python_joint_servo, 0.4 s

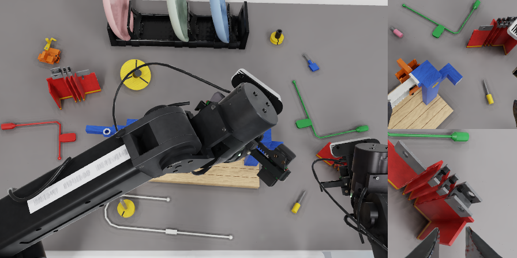R joints -4 45 39 -45 20 -19, 228 -385 151, 52 -42 -74, 0 -87 49, 19. L joints -66 107 125 -64 -7 -17, 229 -123 323, 39 -57 -72, -73 -67 13, 85. Camera -5 9 853, 42 -4 -91, 0 -100 4
right.servo_j([-0.064, 0.788, 0.689, -0.777, 0.354, -0.326])
right.gripper.move(0.019)
left.servo_j([-1.155, 1.866, 2.190, -1.115, -0.114, -0.295])
left.gripper.move(0.085)

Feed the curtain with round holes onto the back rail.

right.servo_j([-0.127, 0.708, 0.594, -0.692, 0.360, -0.120])
left.gripper.move(0.086)
